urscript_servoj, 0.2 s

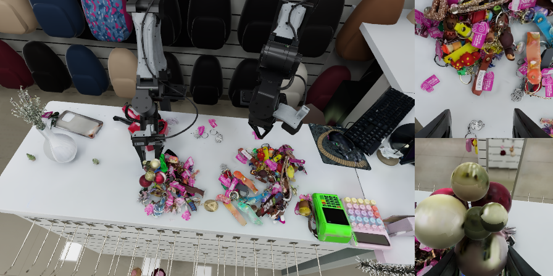R joints 6 92 39 24 -3 -1, 435 -176 106, 87 14 -47, 15 -99 -1, 37. L joints -16 104 105 -89 -10 -77, 334 165 197, 10 16 -98, 88 -48 1, 49. Camera 766 3 748, -57 -1 -82, -8 100 4
servoj([0.1038, 1.6014, 0.6864, 0.4207, -0.0468, -0.0109]) # right
rq_move(160) # right
servoj([-0.2868, 1.8187, 1.8398, -1.5460, -0.1828, -1.3505]) # left
rq_move(127) # left

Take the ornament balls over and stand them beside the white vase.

servoj([0.0437, 1.7162, 0.7919, 0.4275, 0.3414, 0.1769]) # right
rq_move(188) # right
servoj([-0.2829, 1.8151, 1.8385, -1.5674, -0.2003, -1.3428]) # left
